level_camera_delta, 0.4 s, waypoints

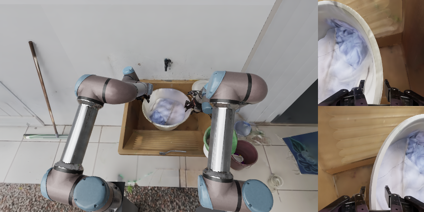R 213 1208 733, -33 94 1, -90 -32 29, 42. L -116 1217 833, 34 92 -20, -92 37 15, 42. Camera 1856, -1 84 54, 100 1 0

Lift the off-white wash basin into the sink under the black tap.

R520414488500500500499 L481416500500500500501
